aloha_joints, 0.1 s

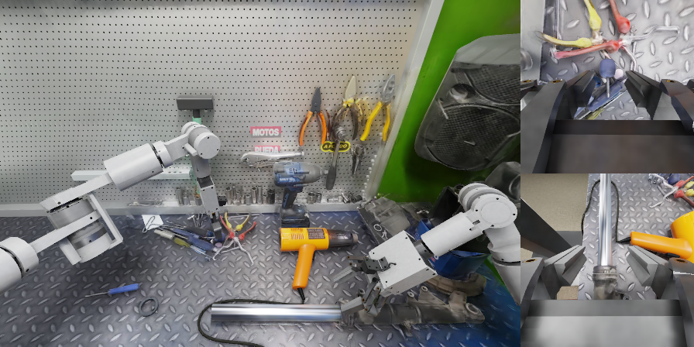R joints 122 -61 -89 -111 78 105 -34, 429 -197 112, 1 62 -78, 100 -1 1, 60. L joints 13 88 -37 -47 -62 96 12, 678 144 70, 1 -6 -100, -92 -38 1, 44. Torso joints 0. Base. Camera 103 -1 681, 83 0 -56, 0 -100 0
[0.222, 1.531, -0.637, -0.828, -1.077, 1.669, 0.211, 0.60, 2.130, -1.059, -1.561, -1.937, 1.369, 1.829, -0.599, 0.80, 0.000, 0.000, 0.000, 0.000]

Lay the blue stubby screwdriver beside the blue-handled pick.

[0.218, 1.538, -0.634, -0.807, -1.078, 1.663, 0.221, 0.62, 2.130, -1.059, -1.561, -1.937, 1.369, 1.829, -0.599, 0.81, 0.000, 0.000, 0.000, 0.000]
